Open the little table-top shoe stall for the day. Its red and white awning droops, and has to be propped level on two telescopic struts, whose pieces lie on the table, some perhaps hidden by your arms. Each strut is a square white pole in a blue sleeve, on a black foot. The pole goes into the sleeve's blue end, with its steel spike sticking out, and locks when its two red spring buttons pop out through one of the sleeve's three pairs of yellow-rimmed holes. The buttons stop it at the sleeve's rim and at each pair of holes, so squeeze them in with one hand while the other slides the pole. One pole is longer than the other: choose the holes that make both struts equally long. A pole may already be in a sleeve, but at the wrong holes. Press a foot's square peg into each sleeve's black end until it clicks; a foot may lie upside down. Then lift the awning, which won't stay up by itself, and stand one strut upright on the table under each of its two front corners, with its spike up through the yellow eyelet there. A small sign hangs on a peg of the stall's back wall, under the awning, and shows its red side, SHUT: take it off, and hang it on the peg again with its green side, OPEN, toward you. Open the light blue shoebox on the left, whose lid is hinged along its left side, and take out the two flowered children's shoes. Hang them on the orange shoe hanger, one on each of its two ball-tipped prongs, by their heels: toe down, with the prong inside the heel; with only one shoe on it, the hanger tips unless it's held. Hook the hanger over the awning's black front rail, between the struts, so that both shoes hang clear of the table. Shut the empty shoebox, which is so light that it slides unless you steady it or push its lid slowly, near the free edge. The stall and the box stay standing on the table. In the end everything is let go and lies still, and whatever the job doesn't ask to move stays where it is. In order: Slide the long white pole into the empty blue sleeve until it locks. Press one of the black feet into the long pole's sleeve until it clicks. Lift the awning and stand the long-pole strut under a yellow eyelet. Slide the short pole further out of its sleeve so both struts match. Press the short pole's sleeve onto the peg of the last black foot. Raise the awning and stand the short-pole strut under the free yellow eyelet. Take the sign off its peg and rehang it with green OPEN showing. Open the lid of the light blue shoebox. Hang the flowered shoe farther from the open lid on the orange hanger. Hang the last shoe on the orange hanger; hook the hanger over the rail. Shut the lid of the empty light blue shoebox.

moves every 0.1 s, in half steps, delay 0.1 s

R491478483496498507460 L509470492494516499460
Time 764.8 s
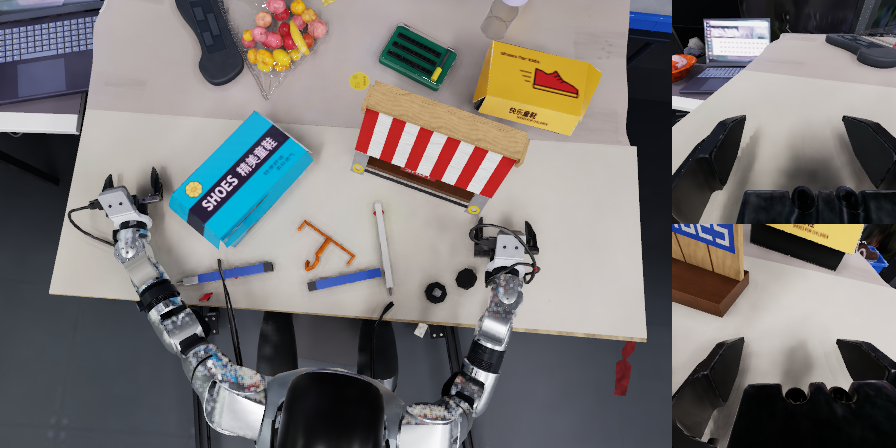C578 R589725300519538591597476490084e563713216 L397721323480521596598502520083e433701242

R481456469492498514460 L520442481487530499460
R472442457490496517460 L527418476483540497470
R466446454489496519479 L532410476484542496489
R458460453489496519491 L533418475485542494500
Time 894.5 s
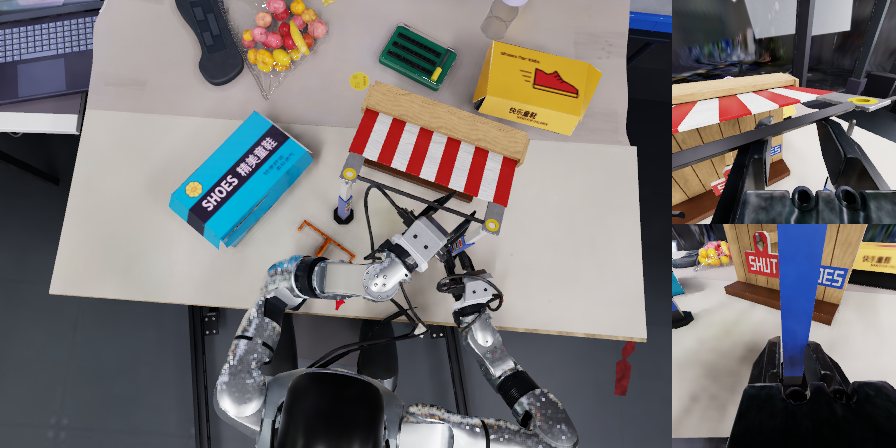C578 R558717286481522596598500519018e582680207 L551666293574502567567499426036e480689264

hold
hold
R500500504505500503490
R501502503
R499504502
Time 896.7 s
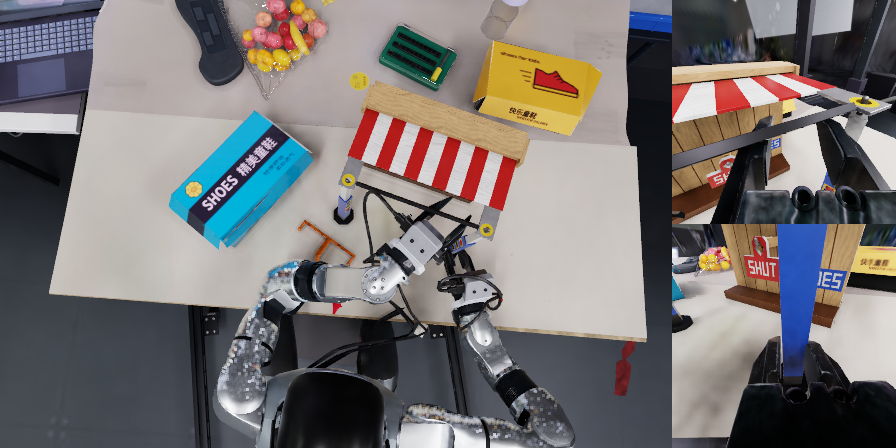C578 R558717287481519596598501519018e582682207 L551672292574502567567499426036e478694262

L499518497
L501522498
L501522498
L500516500
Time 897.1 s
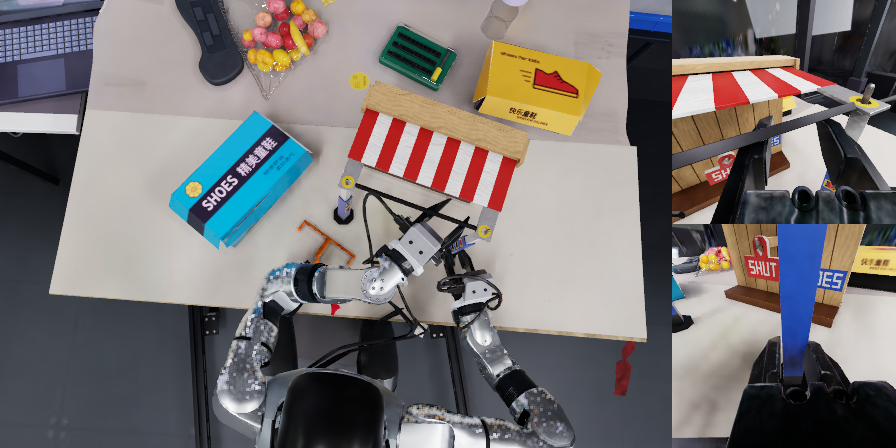C578 R558717287481519596598501519018e582682207 L551674292574501567567499426036e478695261

L498514499
L498510499
L498508499
L498506499
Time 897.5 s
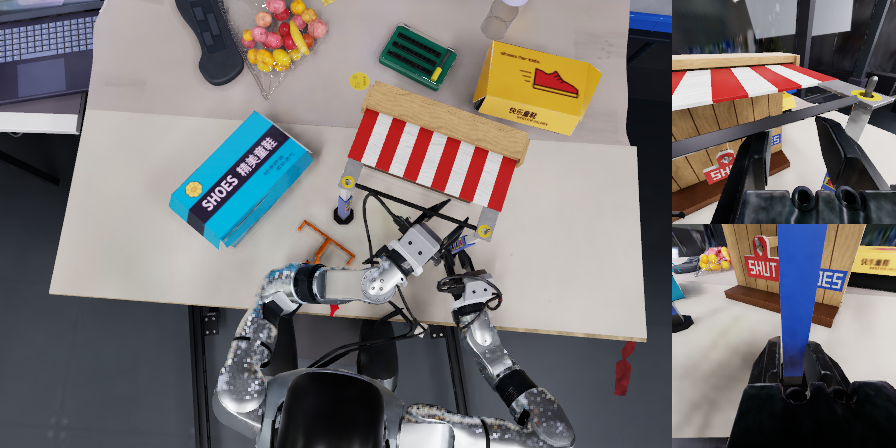C578 R558717287481519596598501519018e582682207 L551675292574501567567499426036e477696261

L499506497
L499506497
L501504498
hold
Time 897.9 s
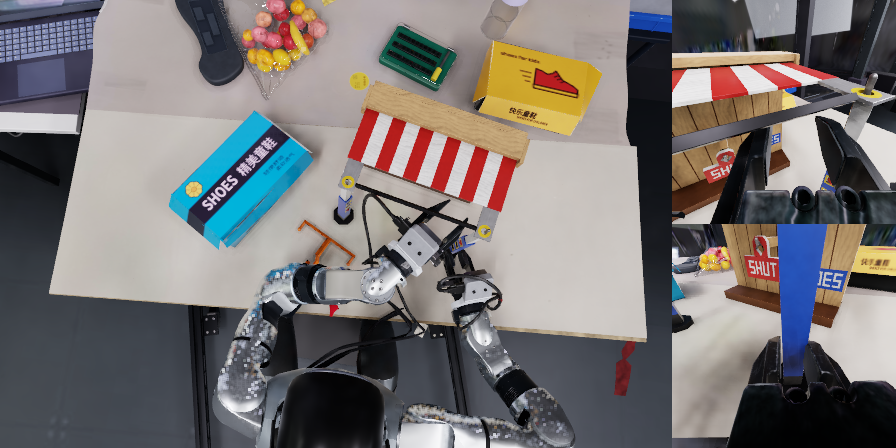C578 R558717287481519596598501519018e582682207 L551675292574501567567499426036e477696261

hold
hold
R500500500500500500528
R500500500500500500528
R502494501503502499521
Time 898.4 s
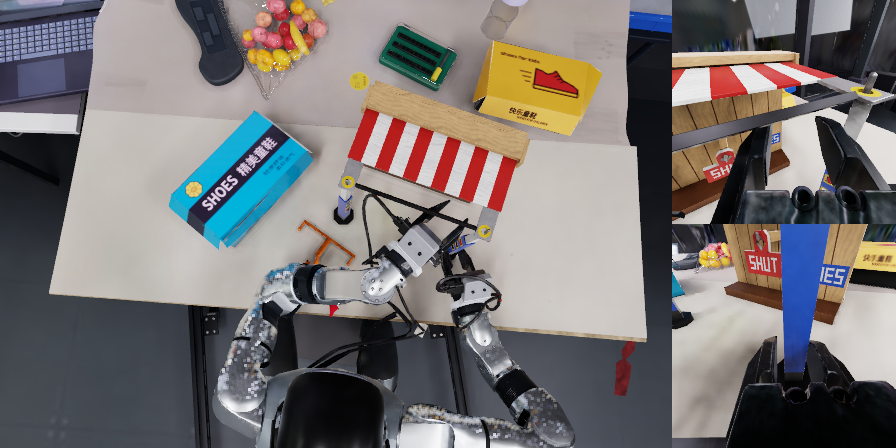C578 R558718286481522596598501519041e582682207 L551675292574501567567499426036e477696261

R503488504504502500505
R503488504
R503492504
R503494504
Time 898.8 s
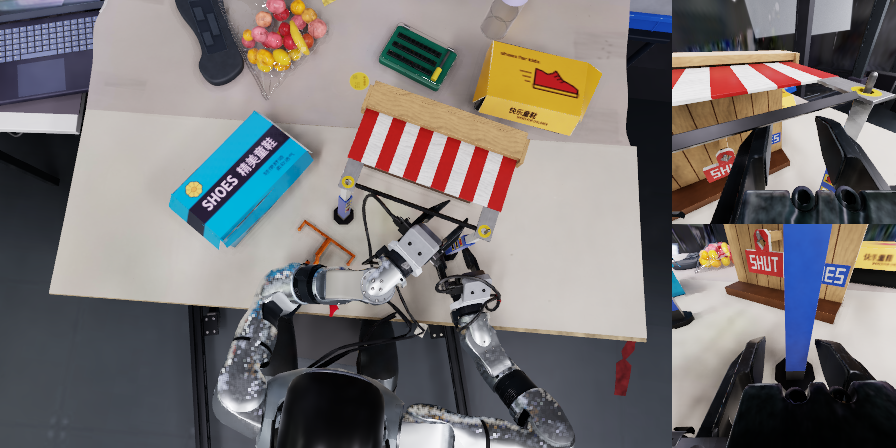C578 R558717286481520596598501519045e582681207 L551675292574502567567499426036e476697261

R506492481 L478512483499498502540
R509490459 L454524467499496502540
R509488452 L448526454499498502535
R498484460503490502500 L463538477495490504516
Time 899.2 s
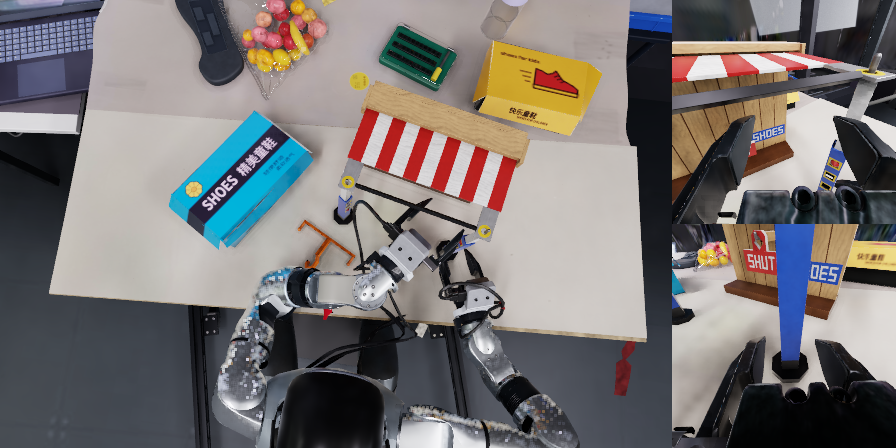C578 R560717282482521596598500518045e582679205 L546679290572503569569499428072e474699260

R490482465505482503500 L474556501489482508506
R487486470503480502500 L482560515488478509500
R484490475503476502500 L486558529491478508500
R480492479502472501500 L489558540489476508500
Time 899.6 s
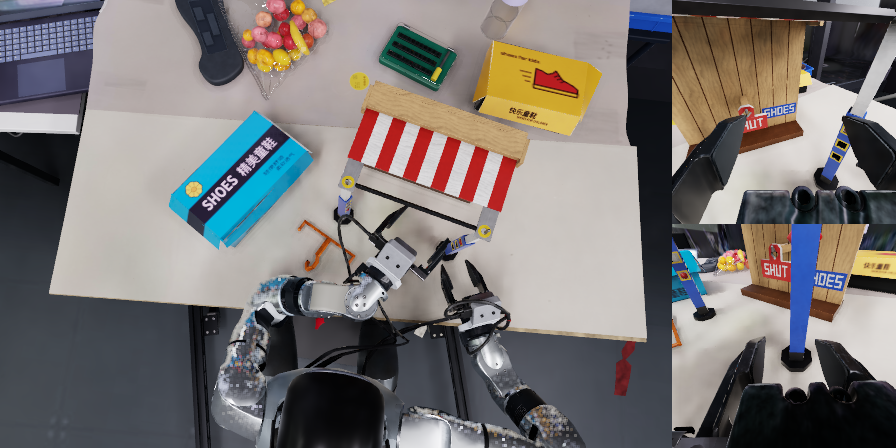C578 R558713276473517595596501528045e582674203 L541688290565511575576499435082e472704256

R483494481501472503500 L491560545489476508500
R485494482499472502500 L494556552489480508500
R486494480499472502500 L496552560492480507500
R486494480499474502500 L498550561490482506500
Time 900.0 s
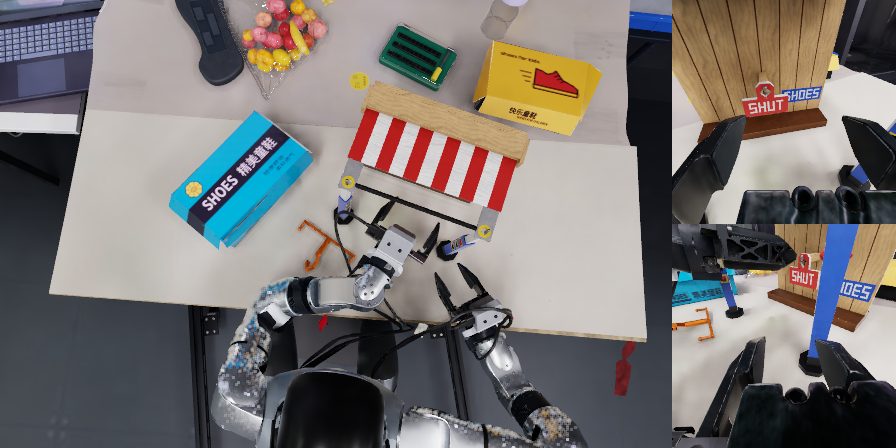C578 R554711273455515588589501545045e582672203 L539699298553519583584499446082e473706255

R491496488499482502500 L501532544494486503500
R492498489499482502500 L499524538496490503500
R492496489502482501500 L501518535497490501500
R494494490502482501500 L501516535497490501500
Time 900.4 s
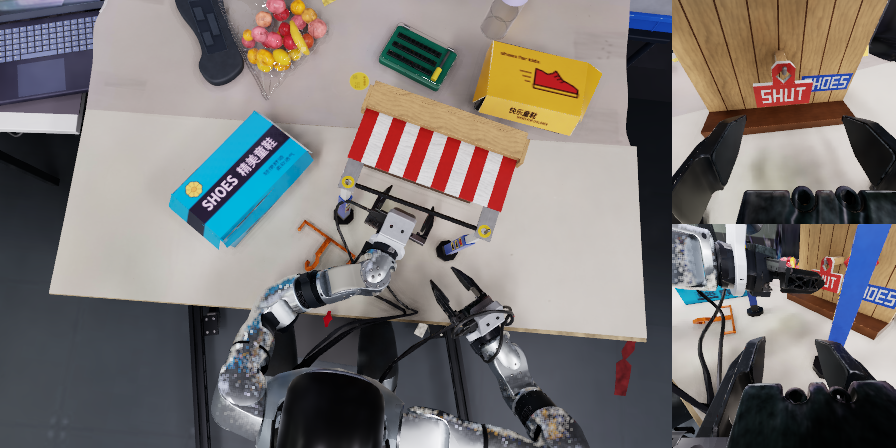C578 R550709270442514580581502558045e582671204 L538707307544526586589501455082e475705255

R493494492502484501500 L502512529497492501500
R496496495500488500500 L502508524
R499500497500494500500 L504502514498498499500
R498500495499492502500 L506496506
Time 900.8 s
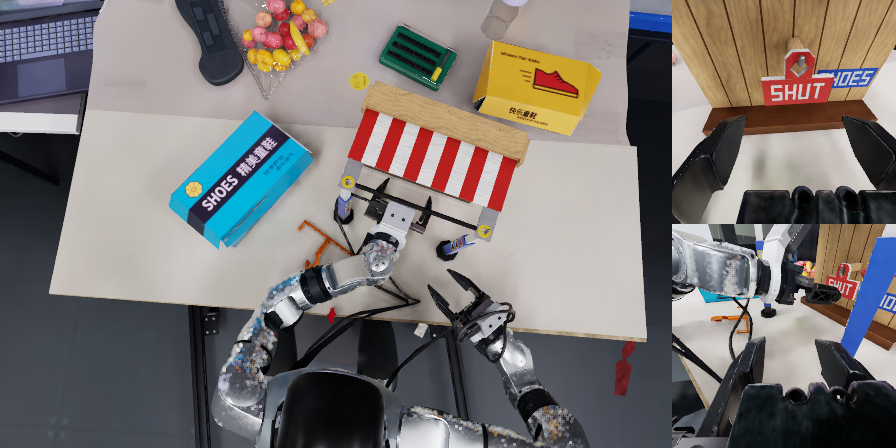C578 R549708269435512575576501565045e582671204 L538711312540529587591501458082e477704255

R495498493499488502500 L506490501
R493494492499484502500 L507490499
R492496493499484502500 L508490498
R493496492499484502500 L506490497
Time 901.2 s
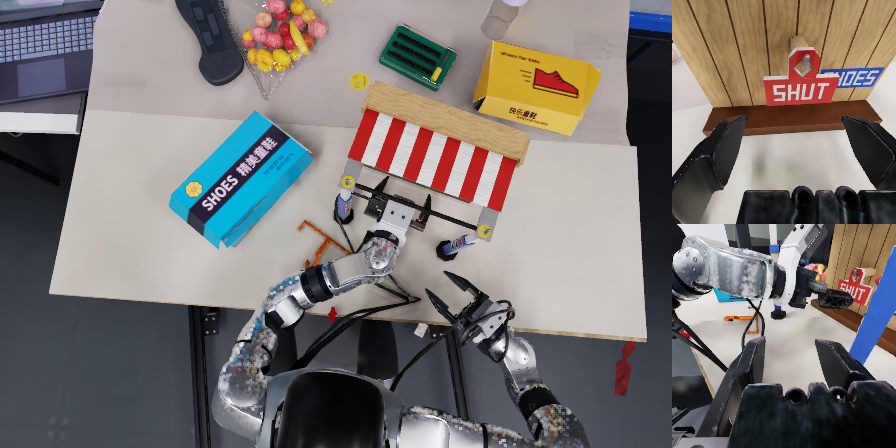C578 R547707268429511569570501572045e582671204 L538710312539529587591501459082e477704255

R497500496499490502500 L506492497
L504494497
R505504503 L503496499
R506502501 L503496499
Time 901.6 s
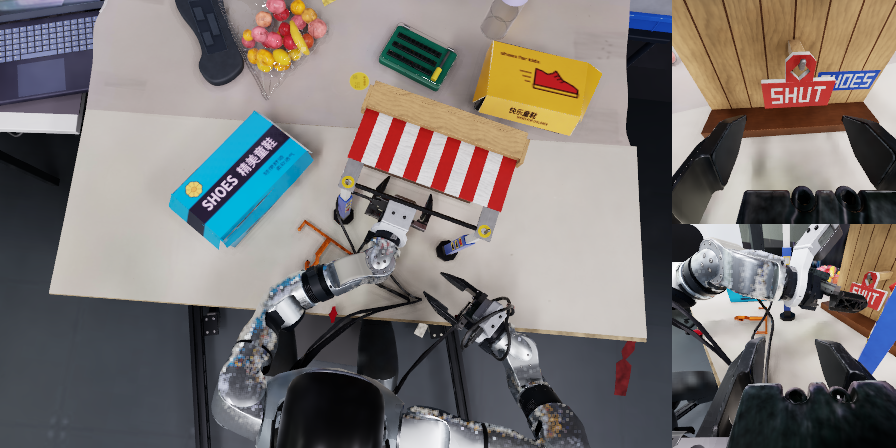C578 R546706267424510564565501576045e582672204 L538710312540528587591501458082e477704255

R505502503
hold
hold
hold
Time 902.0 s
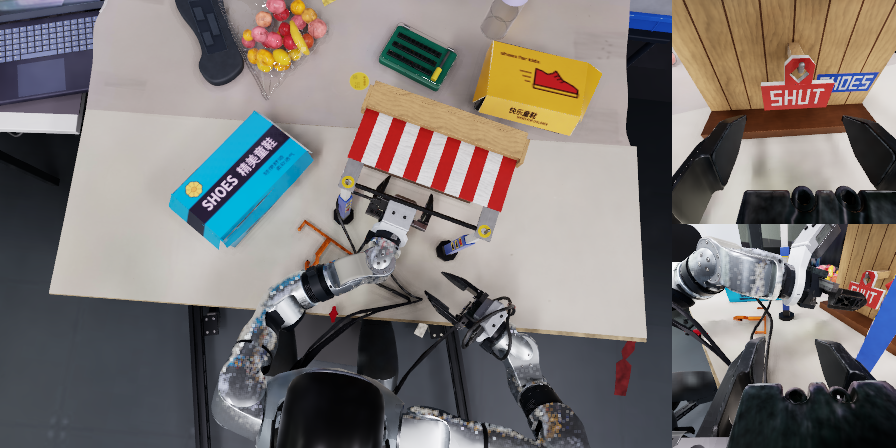C578 R546706267425511565565502576045e582672204 L538709312540528587591501458082e478703256

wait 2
L510502515
L518504529
L516508532500500500500
L507510532
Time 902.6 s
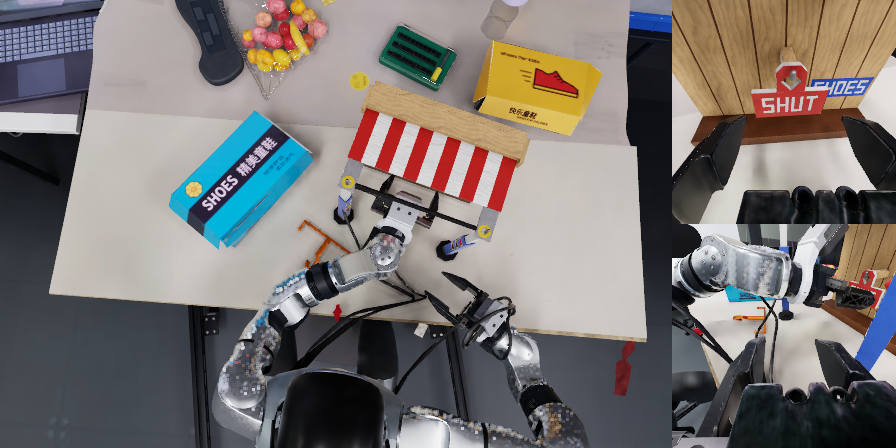C578 R546706267425511565566502576045e582672204 L541709314542528587590499457082e480702256

L507510529
L509508525
L504508521
L502506517
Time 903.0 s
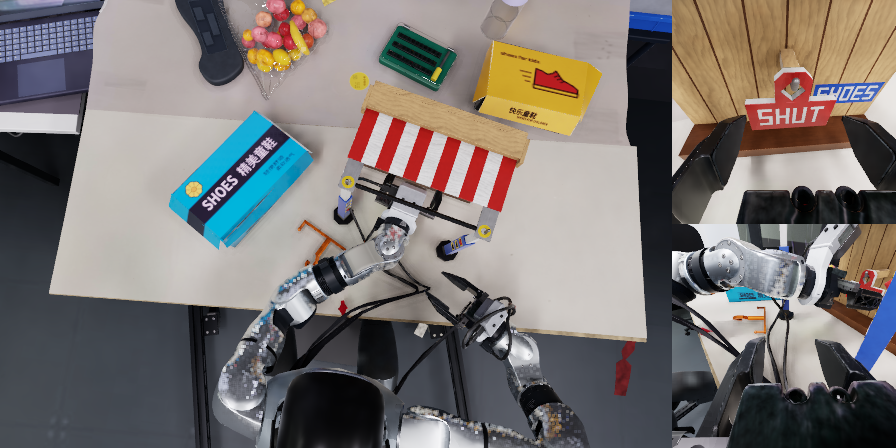C578 R546706267425511565566502576045e582672204 L544710319541528586590499457082e483699257

L502504517
L504504518
L504506518
L501506514
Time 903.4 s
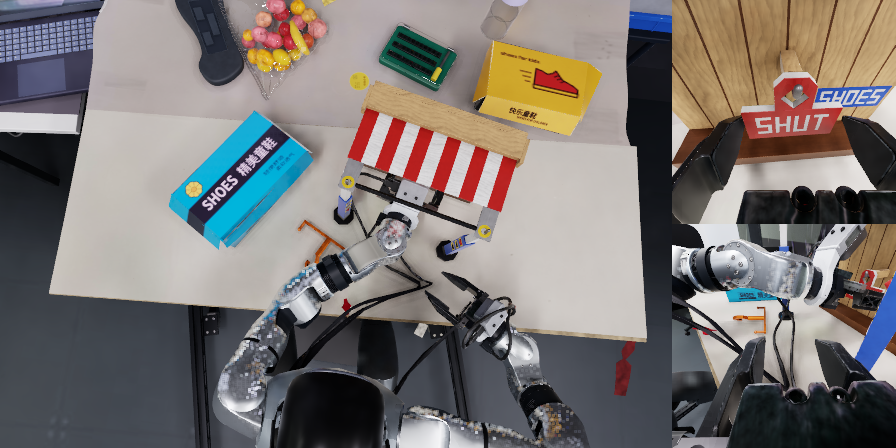C578 R546706267425511565566502576045e582672204 L545711321541528586590499457082e485697257

L497504510
L497502505
hold
L498500503
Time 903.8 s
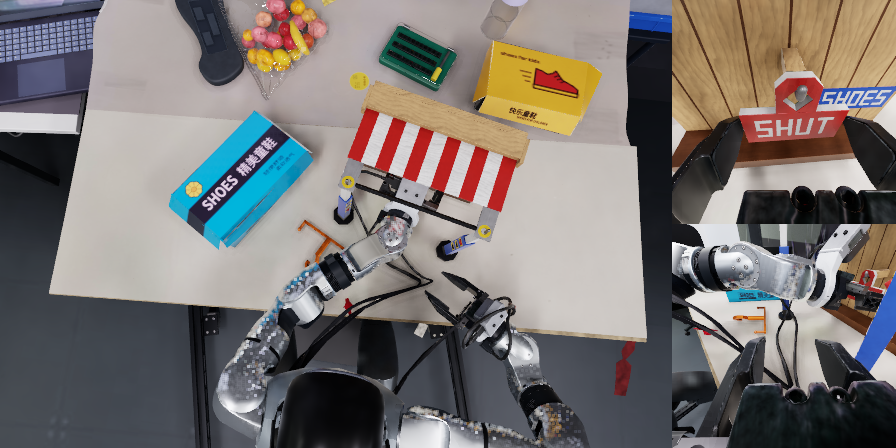C578 R546706267425511565566502576045e582672204 L545712322541529587591499458082e486696257

hold
hold
hold
hold
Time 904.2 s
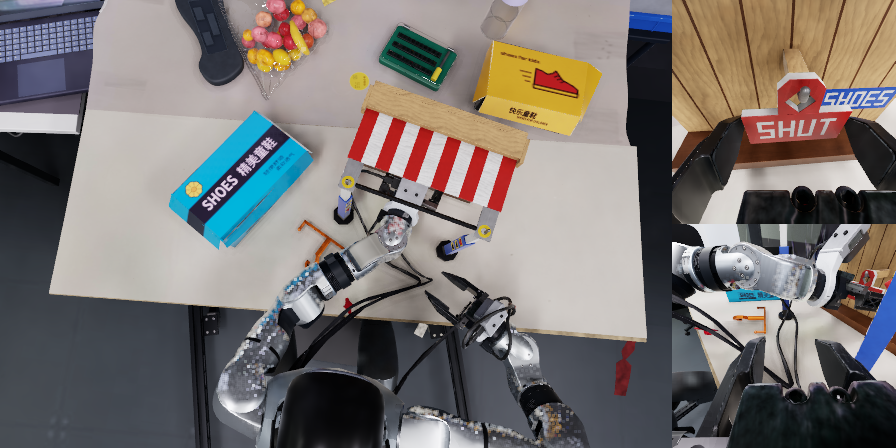C578 R546706267425511565566502576045e582672204 L545711322541528587591499458082e486696257

L500500500502502501482
L500500500502502501482
L500500500502500501488
L500500500500500500493
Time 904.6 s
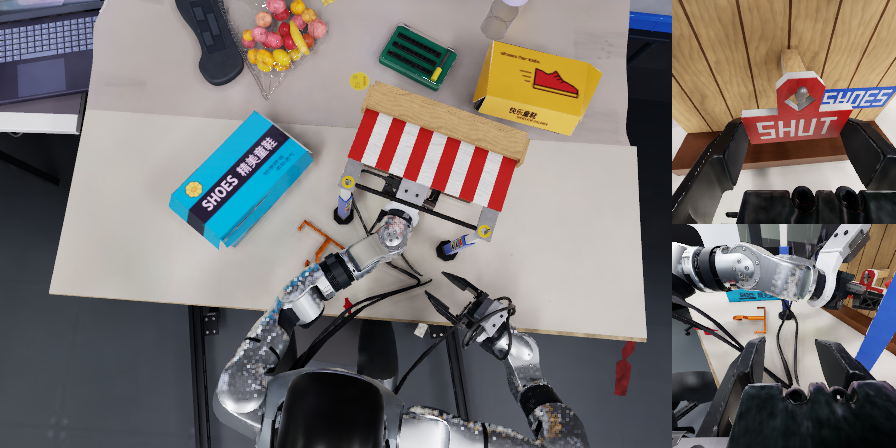C578 R546706267425511565566502576045e582672204 L545711322541528587590500457072e486696257

L497500501500500500493
L500500500500500500493
hold
hold
hold
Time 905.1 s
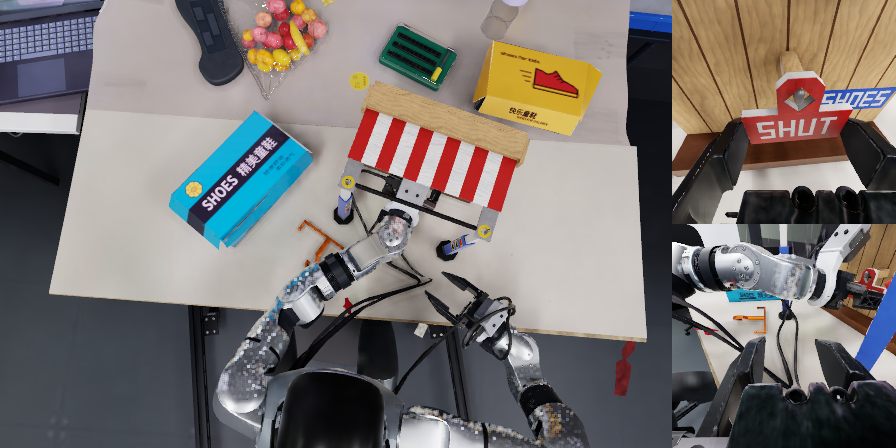C578 R546706267425511565566502576045e582672204 L545711322541528587590500457072e486696257

hold
L497498501
L497494501
L500490500
L500490500
L500490500
L500490500
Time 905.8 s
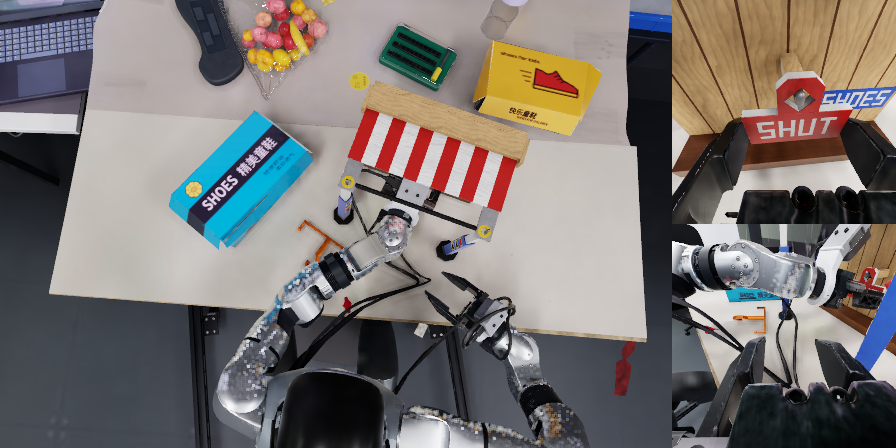C578 R546706267425511565566502576045e582672204 L545711322541528587590501457072e486696257

L497492494
L494494485
L493496475
L492500470
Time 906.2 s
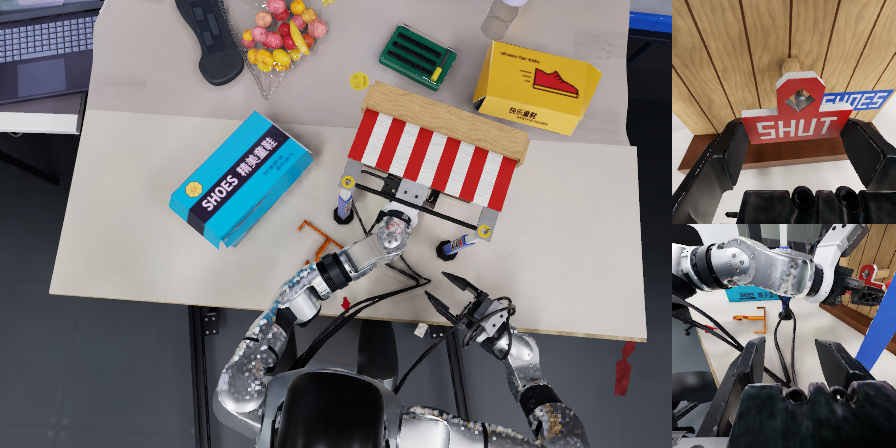C578 R546706267425511565566502576045e582672204 L544710320541527587590501457072e483698257

R498500499 L486498451498514499490
L482496435498526499490
R497500498500498500500 L479494419500536500504
R494498499501496498500 L487490410501542498500
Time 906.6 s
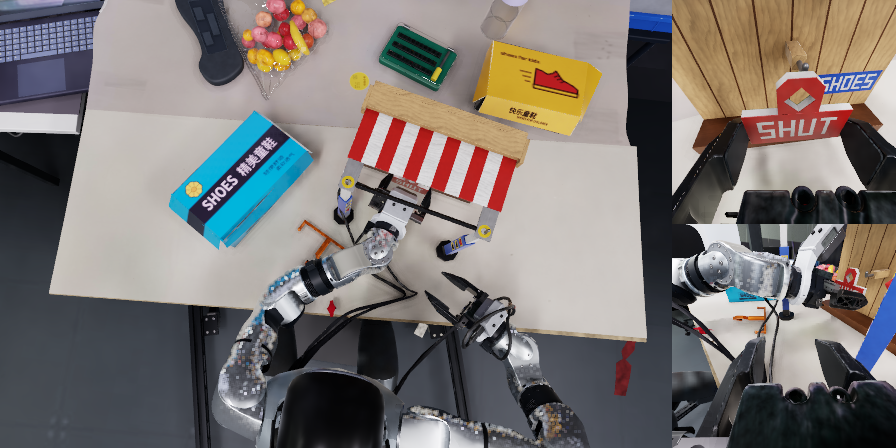C578 R546706267425511565565502576045e582672204 L539710314547528584587502451071e476702257

R494498499 L493490427499534497490
R489498499500492500500 L489492430499534497490
R487498499500490500500 L483494424499536497504
R488496500500492500500 L481498436498530499500
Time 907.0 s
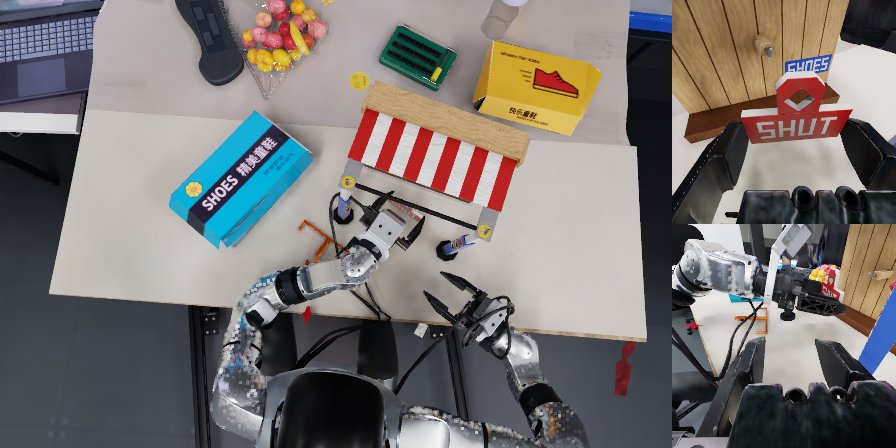C578 R545706267423510562563502578045e582672205 L535710300565528571573503432071e463706255

R487496499501492498500 L486494430497534496490
R483494497501488498500 L482494426497536496490
R485494498501488498500 L478498442498528499504
R480494498501486498500 L483492440499532497500
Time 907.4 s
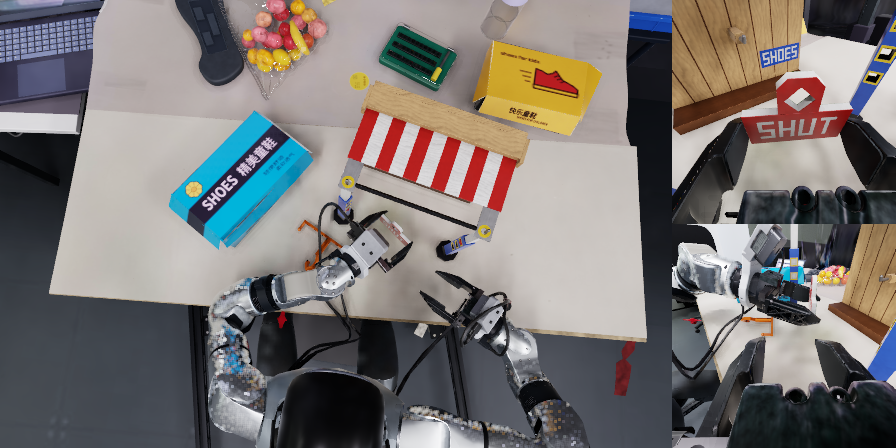C578 R543705267420511559560502580045e582673205 L532710290576528559561503420071e453705253

R475494500501484498500 L480494438499538497490
R468490500501478498500 L471496438498542499490
R464490498499476497500 L474490440497546496504
R463490497499474497500 L476488452497546496500
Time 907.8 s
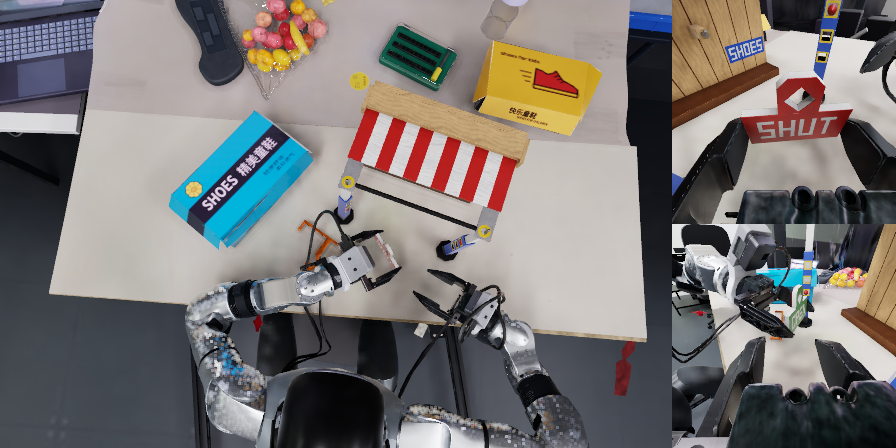C578 R538704268414511550550502586045e582674207 L527710278589530536537503407071e443702251

R461490496499472497500 L477488464500544496490
R461490496500472500500 L479488472500544496490
R463490497499472497500 L474492481501542498504
R476494498499482497500 L482494492499526497500
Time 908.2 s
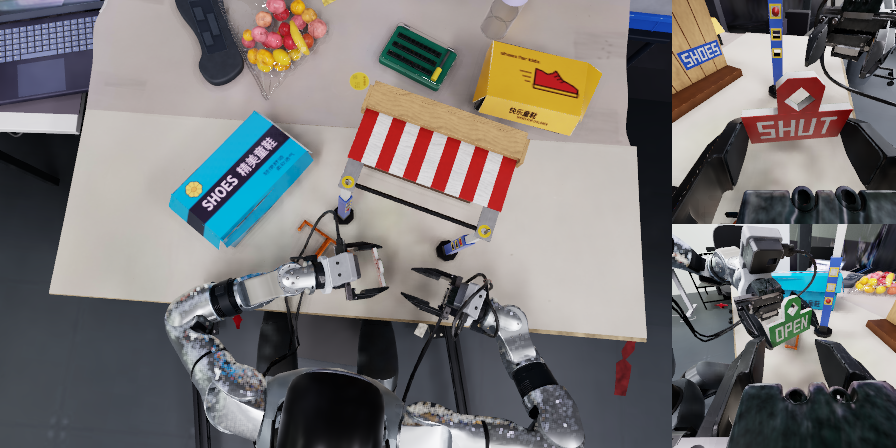C578 R531702267407510535535503594045e582676210 L524709270595529508508501400071e437698250

R479496500499484497500 L484492496502522497490
R479494500501484498500 L485492494502524497490
R478490502503484499500 L482492495501524498504
R488494500502490497500 L487494499500514500500
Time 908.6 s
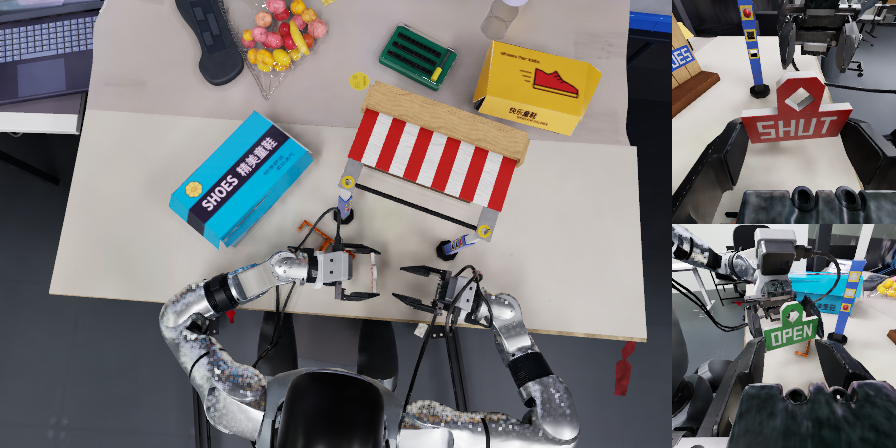C578 R527701267404511525526503597045e582679213 L521709268596528493492502400071e436696250

R488494500501492498500 L488496500500512500490
R486494501503490499500 L488496500501514498490
R483492502503488499500 L487496499501516498504
R484492500501488498500 L485496498501516498500
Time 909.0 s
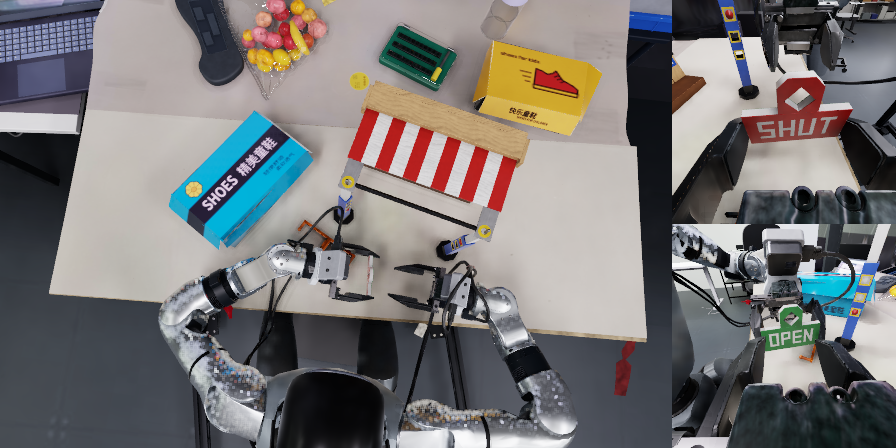C578 R525701267403511521521503598045e582680214 L520709267594529484483502401071e436695251

R488494500501490498500 L488496498500512500490
R493496501501494498500 L491496504
R497498501 L494496506498500499504
L495494509
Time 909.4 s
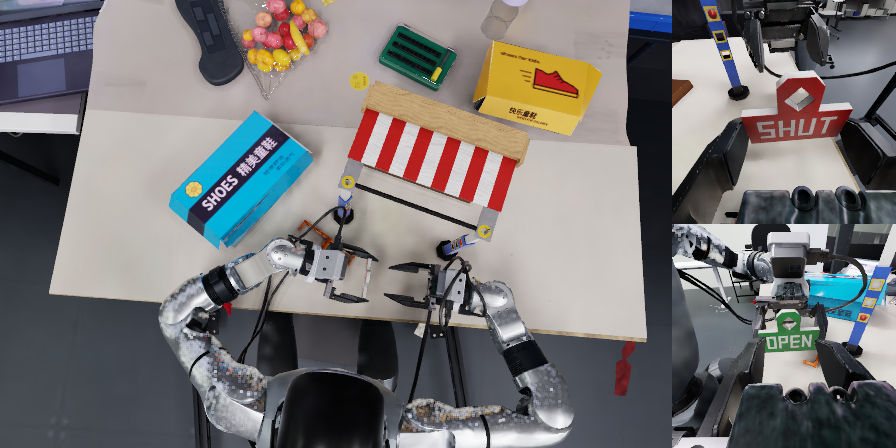C578 R523700267402512516517504599045e582681216 L519709265593530477475502403071e437694251

R497496501 L497494510499498497490
R497496501 L497494510
R499496502 L497494510499496497504
L499494506
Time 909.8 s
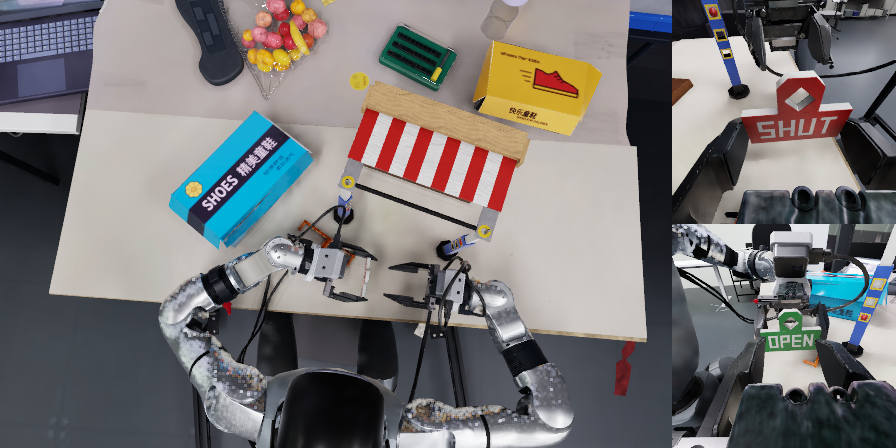C578 R523700267402512516516503599045e582680216 L518709266593529477475502403071e437694251

L500494504499498497490
hold
L499500502500500500504
hold
